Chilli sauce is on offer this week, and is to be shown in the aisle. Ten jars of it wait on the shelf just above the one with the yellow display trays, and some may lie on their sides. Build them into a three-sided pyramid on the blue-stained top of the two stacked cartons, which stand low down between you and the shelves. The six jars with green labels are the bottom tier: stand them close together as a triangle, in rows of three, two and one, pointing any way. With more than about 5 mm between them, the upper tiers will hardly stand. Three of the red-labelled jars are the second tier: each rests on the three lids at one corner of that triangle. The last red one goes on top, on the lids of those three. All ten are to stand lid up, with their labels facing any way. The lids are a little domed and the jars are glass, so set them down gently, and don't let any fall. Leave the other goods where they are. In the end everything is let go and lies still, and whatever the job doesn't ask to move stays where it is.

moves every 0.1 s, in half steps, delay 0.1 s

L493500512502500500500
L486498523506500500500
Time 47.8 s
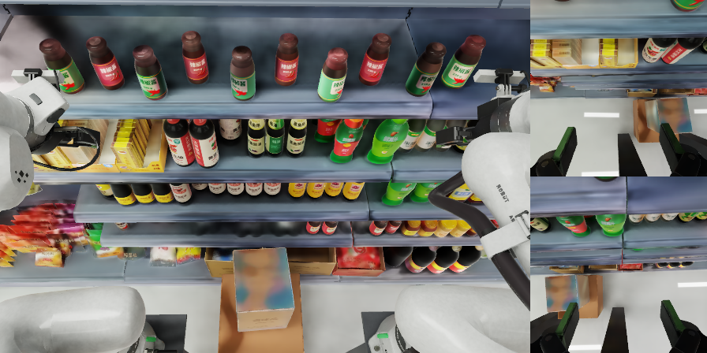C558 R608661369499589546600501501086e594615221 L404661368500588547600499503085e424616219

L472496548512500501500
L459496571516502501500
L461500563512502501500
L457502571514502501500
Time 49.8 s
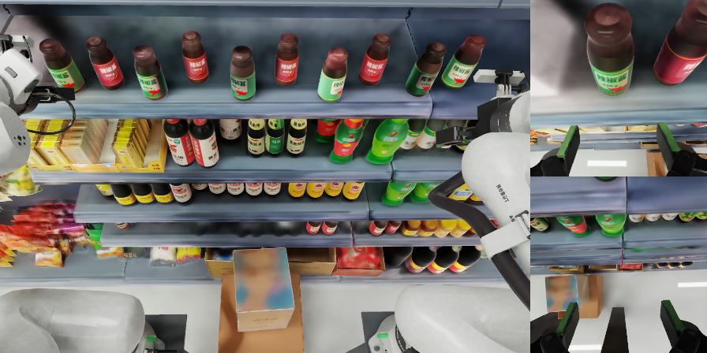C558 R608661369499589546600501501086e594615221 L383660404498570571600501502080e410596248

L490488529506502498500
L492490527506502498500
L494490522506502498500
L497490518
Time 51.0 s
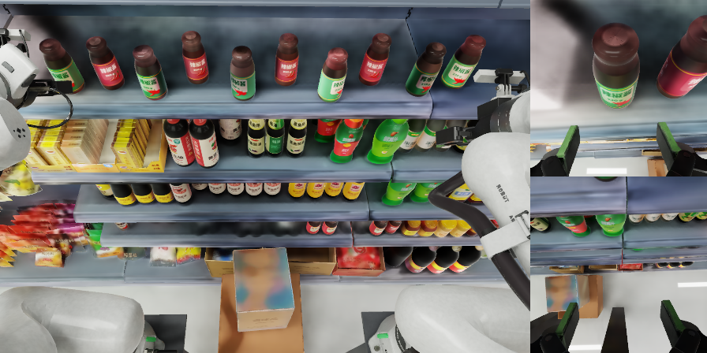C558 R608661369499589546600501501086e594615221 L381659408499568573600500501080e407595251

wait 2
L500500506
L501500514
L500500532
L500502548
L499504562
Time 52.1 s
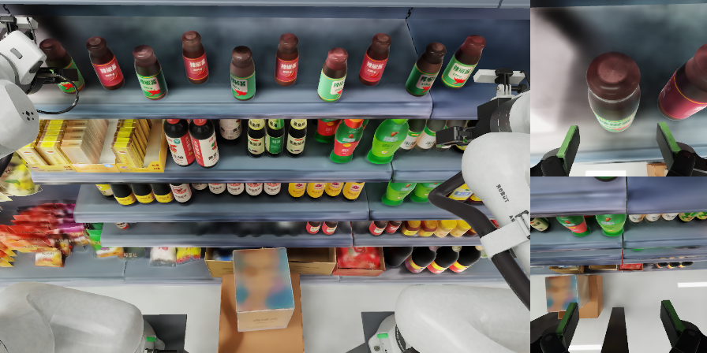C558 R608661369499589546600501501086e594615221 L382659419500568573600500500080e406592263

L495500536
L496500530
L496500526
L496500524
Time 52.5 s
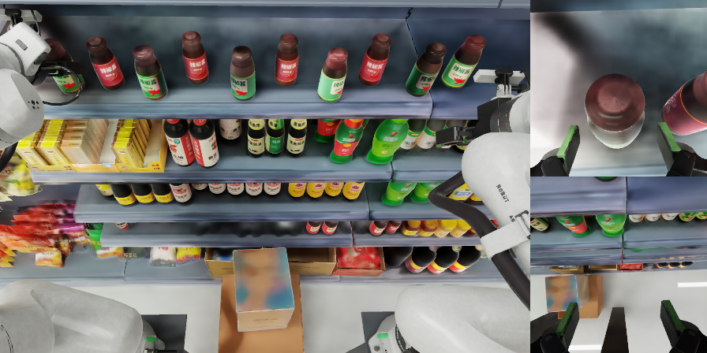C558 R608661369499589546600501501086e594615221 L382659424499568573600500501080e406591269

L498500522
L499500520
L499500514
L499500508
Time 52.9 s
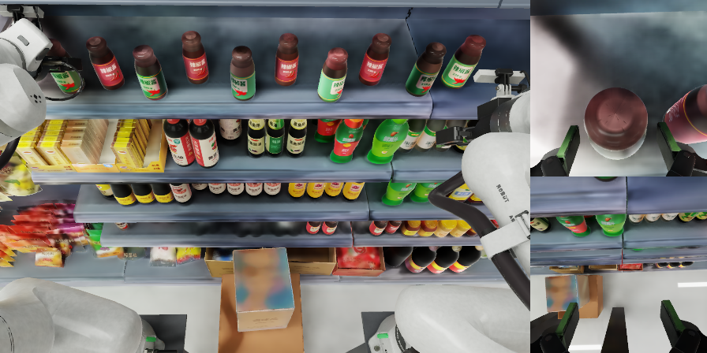C558 R608661369499589546600501501086e594615221 L382659427499568573600500501080e406591271

hold
hold
hold
hold
L500498500500500500460
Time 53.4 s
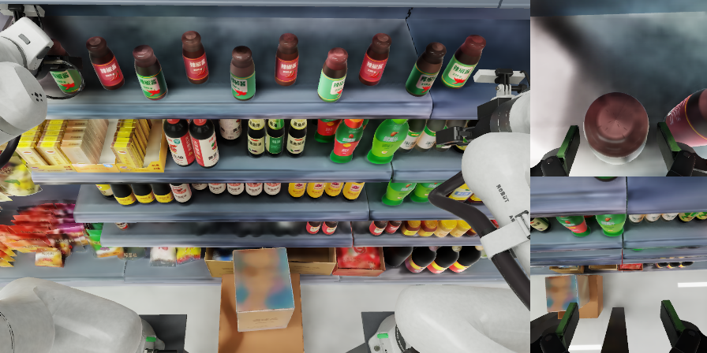C558 R608661369499589546600501501086e594615221 L381659427499568573600500501080e406591272

L500500500500500500460
L500500500500500500462
L500500500500500500471
L500500500500500500480
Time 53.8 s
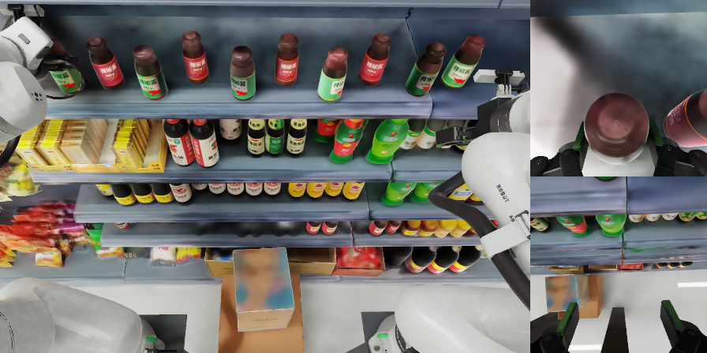C558 R608661369499589546600501501086e594615221 L381659427499568573600500501058e406591272

L500500498498500500481
L500500498498500500481
L500500498498500500481
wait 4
R505498510502500500500 L500488498
R511498519504498500500 L500474498
R523496544512498501500 L500472498
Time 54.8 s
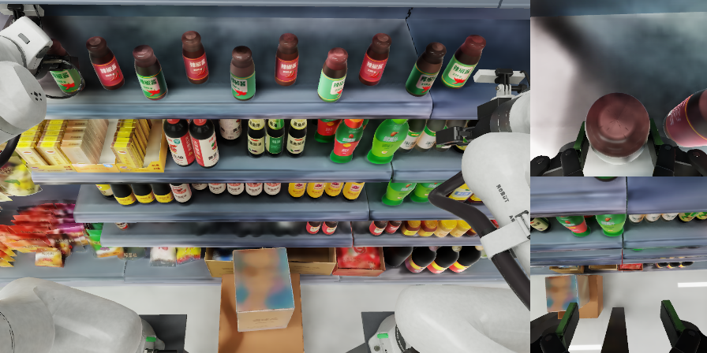C558 R608661370499589546600501501086e594615222 L381659427500569573600500500058e406591272

R535494569516496501500 L500468500
R546494588520494500500 L499468492
R551496596520492500500 L499468482
R549496596520492500500 L500468476
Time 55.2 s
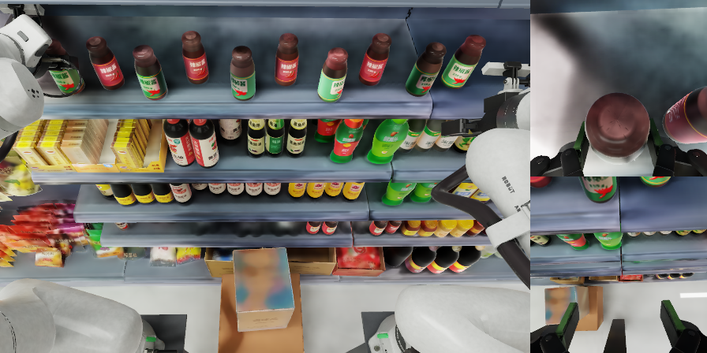C558 R613660379497584554600502502086e597611226 L381659426500570571600501500058e407591271

R549492598520492498500 L502468452506498498490
R549488602520492498500 L505468430506498498490
R549486600520492498500 L509468412506498496490
R549486600520494500496 L512466397508500497490
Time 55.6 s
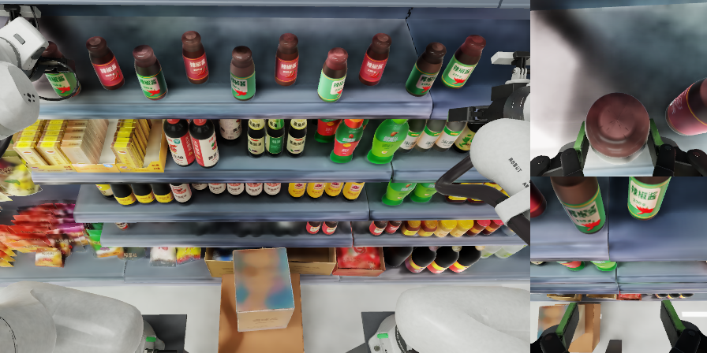C558 R620659391496578563600501505086e602604234 L380659421498571571600502500058e407591266

R547486598520494500500 L513466387508500497490
R547486596520494500500 L515466381508500497490
R538486579516494499500 L516468399508498497490
R535488571514494499500 L526474400506500498490
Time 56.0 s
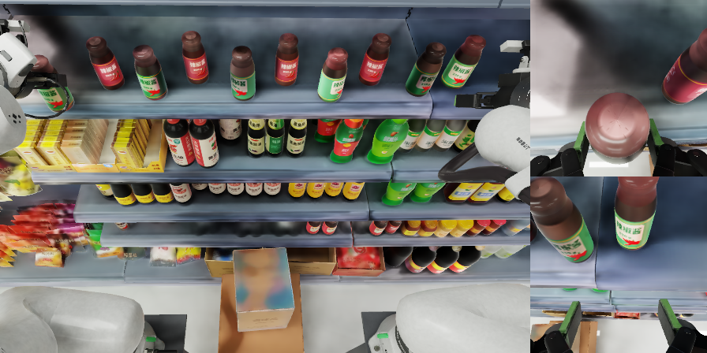C558 R626659402494572570600502507081e608600243 L379657408499571571600501500058e409595252

R533486567514496499500 L532480400504502500490
R533484569514496499500 L536486394502504500490
R526486556512496497500 L530484416
R522488548510498497500 L547496433500506502490
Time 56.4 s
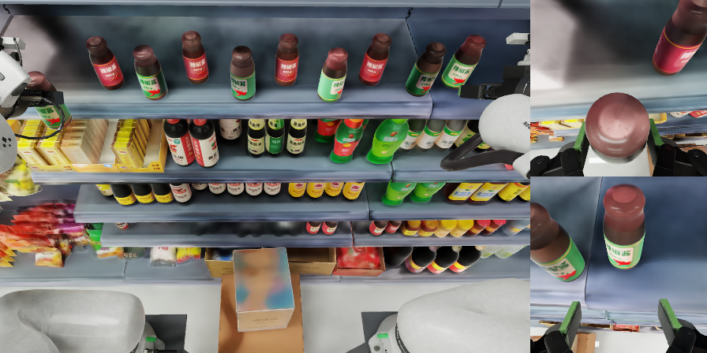C558 R629658409492567573600502509081e613598250 L382658395501573569600501498058e411600240

R519490540508498497500 L566510453494510504490
R519490536508498499500 L581526462487514507490
R516490529506498498500 L568520473490510505490
R514490525506498498500 L568522479490512505490
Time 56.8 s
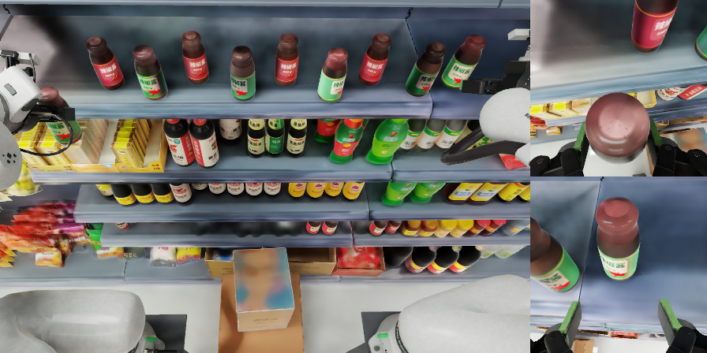C558 R631658413492566575600501509081e615597253 L392664389505577563600502490058e413603234

R511490519 L570524481490512505490
R509490517 L580530480488516505490
R507490515 L569522485490512505490
R507490515 L569526487490514505490
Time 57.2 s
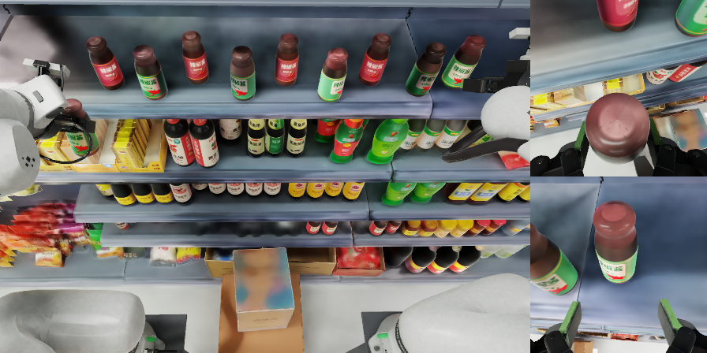C558 R631657413492565576600501510081e616597255 L401670386507583555598503482058e413603235

R507492513 L569532487490516505490
R505496508 L575540488488518505490
R504498506 L565532491490514505490
L565536493492516505490
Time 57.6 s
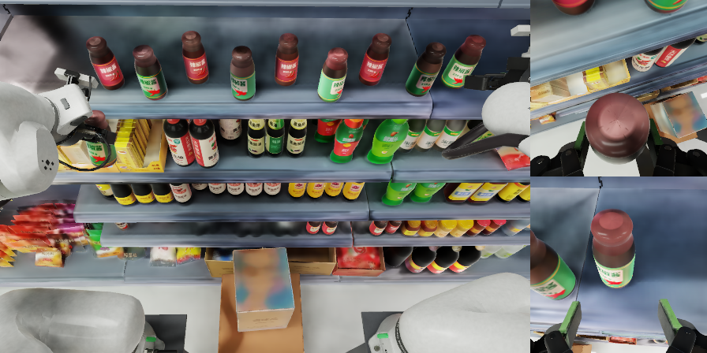C558 R632656415492564576599500510081e616596256 L411678384510587547596503473058e411602236

L565538493491518507490
L571546491489520507490
L559536494492518505490
L559540492492518505490
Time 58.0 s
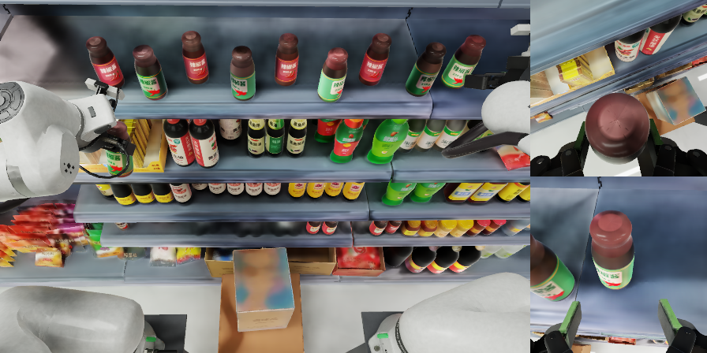C558 R632656415492564576599500510081e616596256 L420686382512591540593503464058e410600241

L561544493491520507490
L567552491491524507490
L557542494494522506490
L556546496494524506490
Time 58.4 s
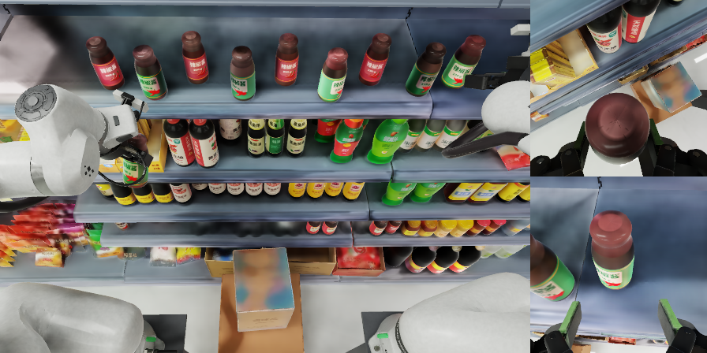C558 R632656415492564576599500510081e616596256 L429694379513594531589503455058e408597247

L558548496496524506490
L564554497496528506490
L556544502500522504490
L556550502498524504490
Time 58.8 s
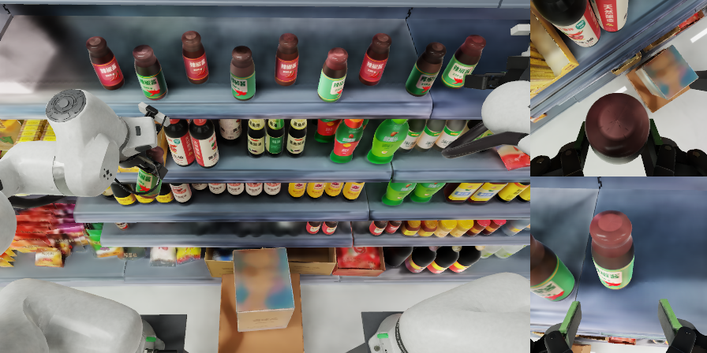C558 R632656415492564576599500510081e616596256 L436703376513596524583502445058e408594255

L558554500498526504490
L564562499498528504490
L556550502500524502490
L556554502498526502490
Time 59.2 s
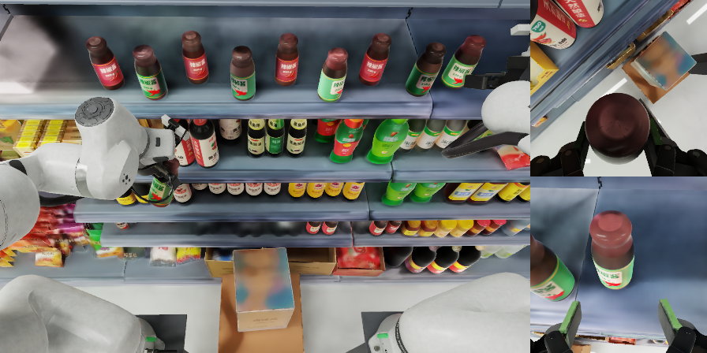C558 R632656415492564576599500510081e616596256 L444714374512598517575502434058e410591266

L554558500498528502490
L558564500498530502490
L550552506500526502490
L548558508500526502490
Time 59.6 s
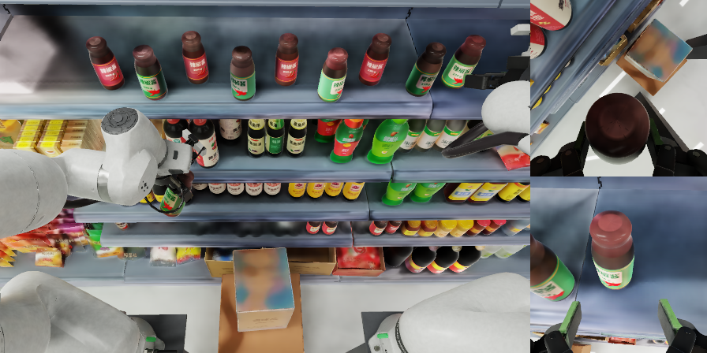C558 R632656415492564576599500510081e616596256 L450723371511599511567501425058e413590275

L547562510500530502490
L552570508498532504490
L539554509500526502490
L537560509500528502490
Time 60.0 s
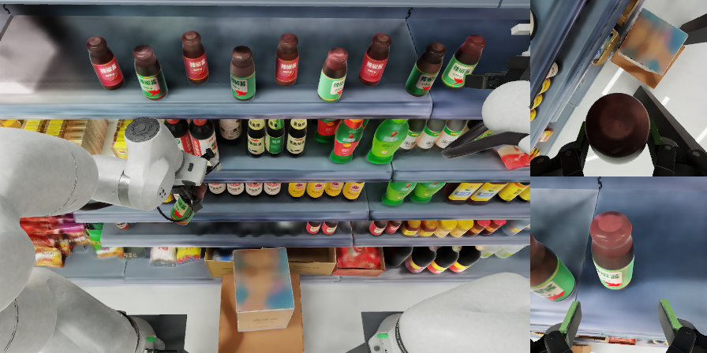C558 R632656415492564576599500510081e616596256 L456733369510599506555500417058e419590287

L535566509502532502490
L536570507502534502490
L534580503502538504490
L532586500502540504490
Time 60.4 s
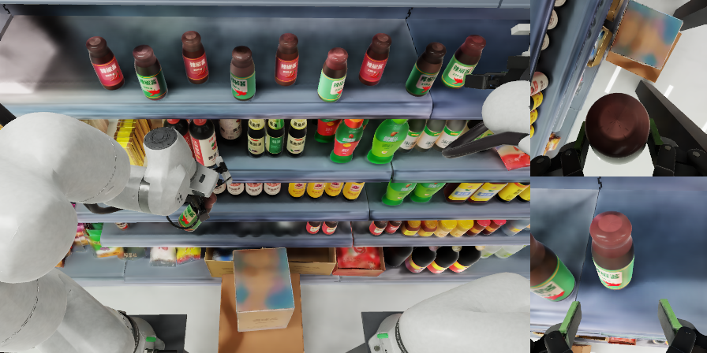C558 R632656415492564576599500510081e616596256 L461744368509600502542498409058e428592298

L528578502502538504490
L524580498504542502490
L520582496504544500490
L514568497504538500490
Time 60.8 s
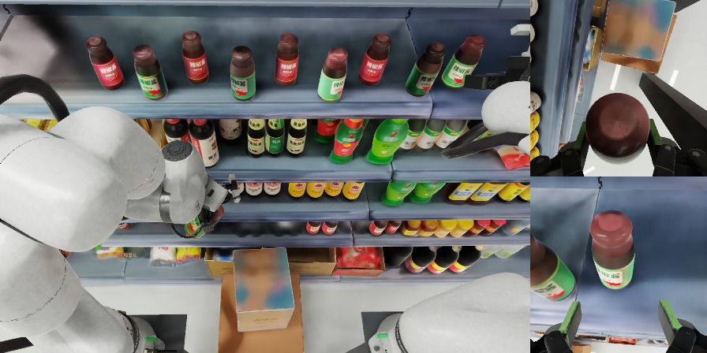C558 R632656415492564576599500510081e616596256 L464756365507600499522497402058e437597309

L507570492504540498490
L503574490504544496490
L500556494504536494490
L499562488503538492490
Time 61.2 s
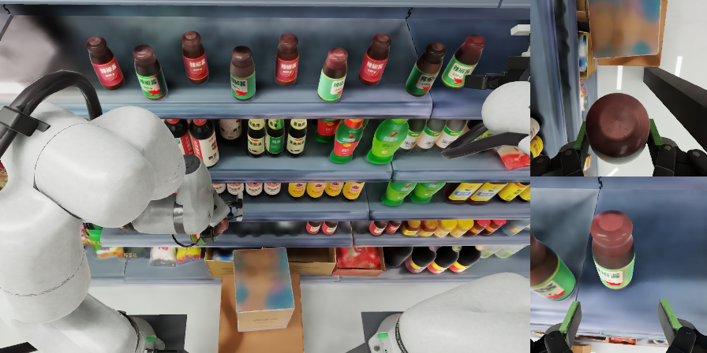C558 R632656415492564576599500510081e616596256 L466769361507600495500495400058e441604322

L501566482503540488490
L501550486503534488490
L503558480501534486490
L508564477499538484490
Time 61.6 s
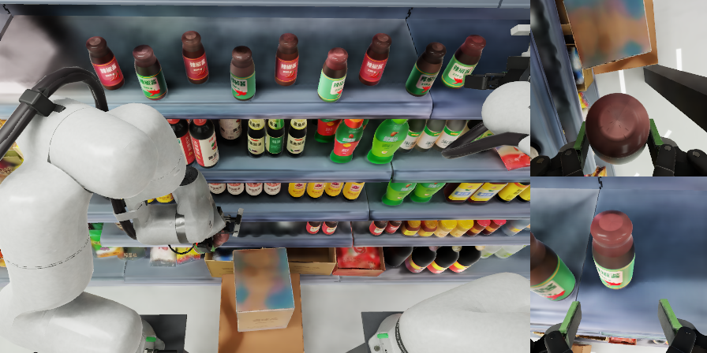C558 R632656415492564576599500510081e616596256 L466778357511599492484494401058e438611332

L509552481499534486490
L516558475497534482490
L520564473496534480490
L522556476497530482490
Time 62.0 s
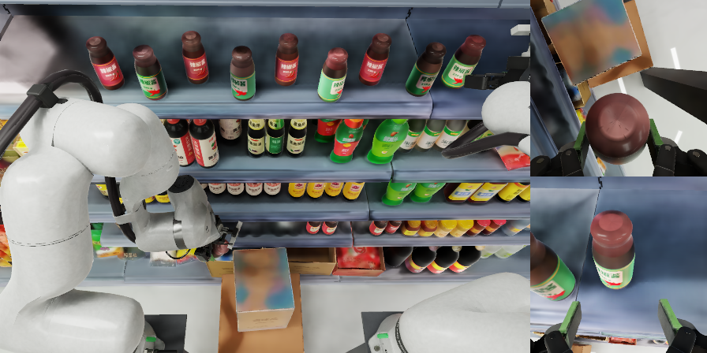C558 R632656415492564576599500510081e616596256 L467787352517597485467491406058e431621343

L528562474496530480490
L534566470494532477490
L538562471494530477490
L542566469492528475490
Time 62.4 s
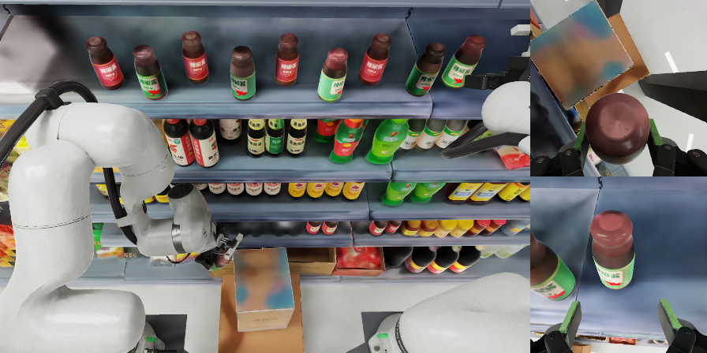C558 R632656415492564576599500510081e616596256 L471799347524594476451491413058e425635352

L547568465488528475490
L549568464486528475490
L553570464486526473490
L555570466484526473490
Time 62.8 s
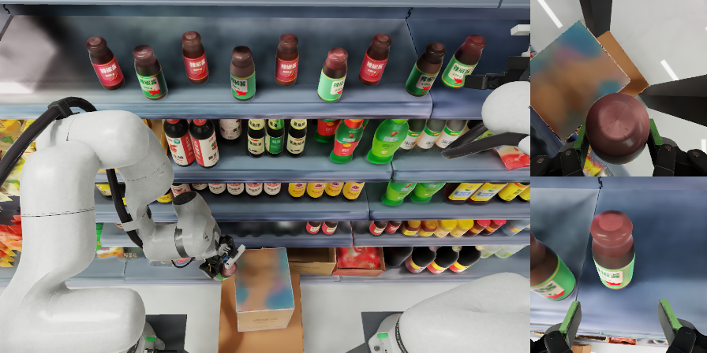C558 R632656415492564576599500510081e616596256 L476808342529590467441490420058e421647357

L557570464484524473490
L546550473488518477490
L548550476488518477490
L552550472488518477490
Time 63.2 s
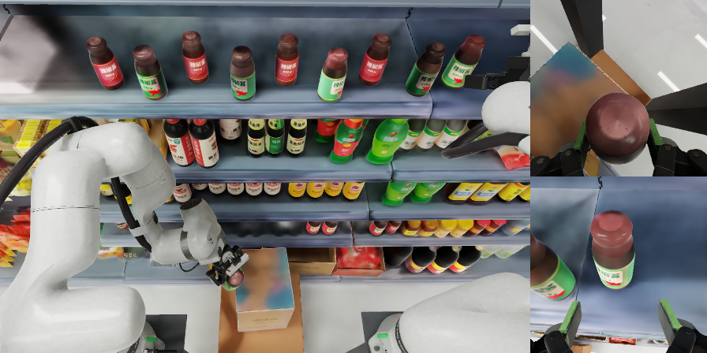C558 R632656415492564576599500510081e616596256 L482819337535584458432492427058e419662361

L556554470486520475490
L550546474488516477490
L548542476488514479490
L544536479487512481490
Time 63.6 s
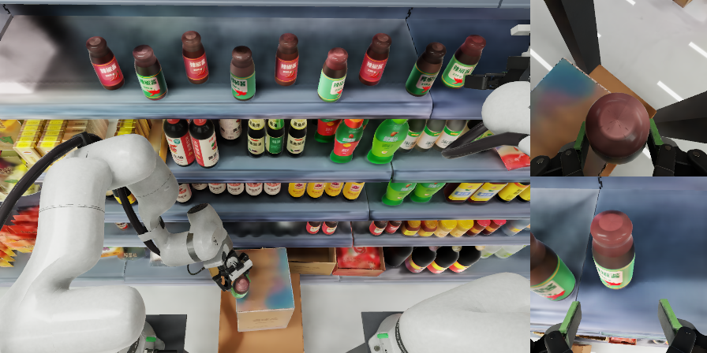C558 R632656415492564576599500510081e616596256 L488828333538578450426494433058e418674361

L540528481489512481490
L537520485491510483490
L531514484493510485490
L527506486493508487490
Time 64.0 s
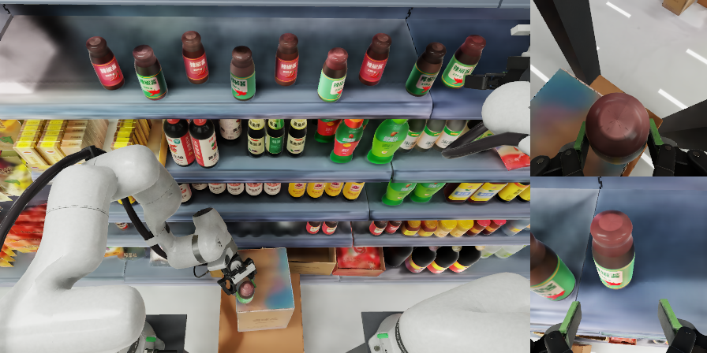C558 R632656415492564576599500510081e616596256 L492835331541573445423495437058e418683360

L523500488493508489490
L521496488495506490490
L521496488495506490490
L519496487495508490490e508508499
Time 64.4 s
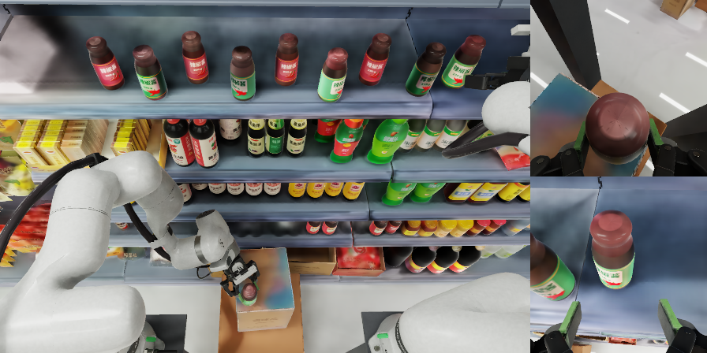C558 R632656415492564576599500510081e616596256 L495838330542571443421497439058e418688359

L519494487495508492490e508506499
L517490489494506494490
L515486489496504496490
L513482489496504496490
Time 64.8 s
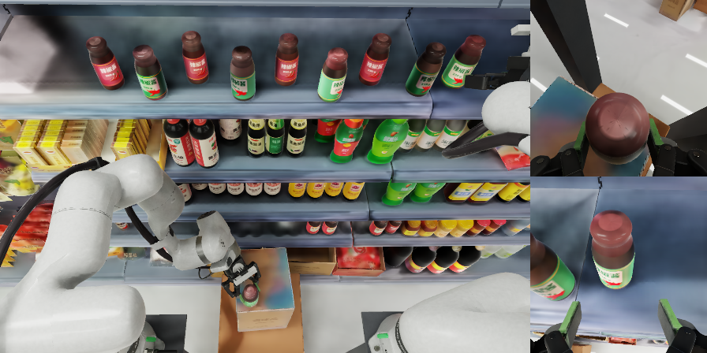C558 R632656415492564576599500510081e616596256 L495839330542569442420498440058e418690359

L511480489496504496490
L511478491
L511478491
L509480493
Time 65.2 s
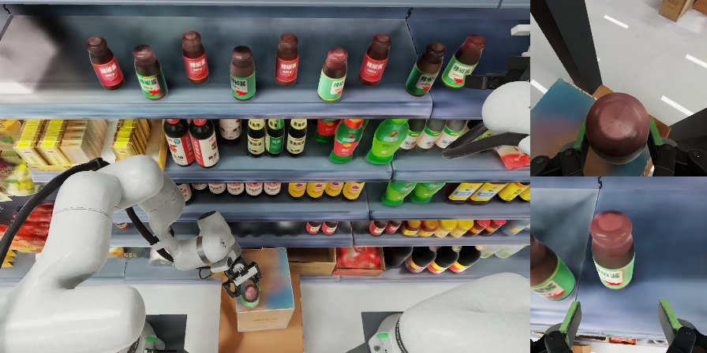C558 R632656415492564576599500510081e616596256 L497838329543568441420499440058e419691359

L504484494
L498488496
L494490498
L492492499
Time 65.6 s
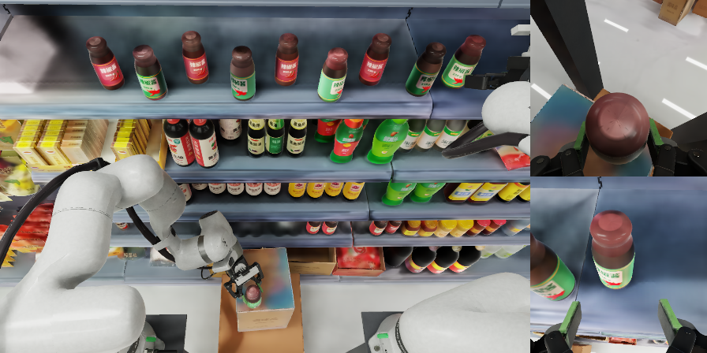C558 R632656415492564576599500510081e616596256 L498837329543567440420499441058e419690359

L494494498
L494496498
L494500498
L494502498
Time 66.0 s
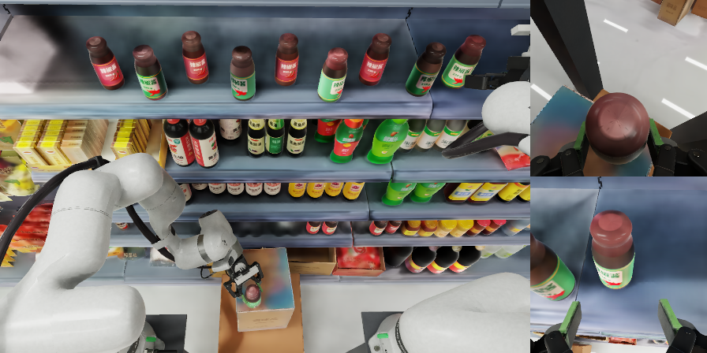C558 R632656415492564576599500510081e616596256 L497836329543567440419499441058e419689359

L496504500
L496504500
L498504502
hold
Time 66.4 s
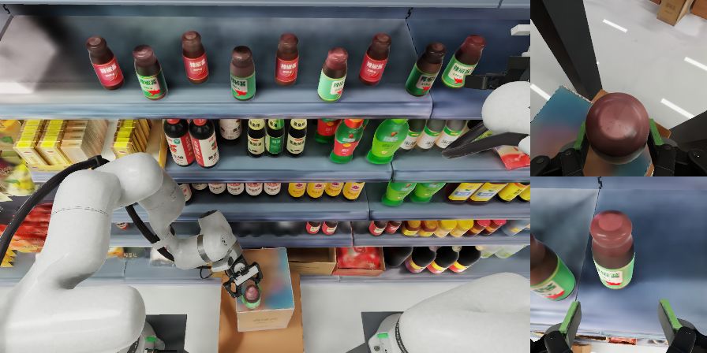C558 R632656415492564576599500510081e616596256 L497836329543567440419499441058e419689359

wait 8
R500500506 L499506508
R497502514 L499510512
R493502534 L497514516
R490504553 L497518516
R488502573 L499516510
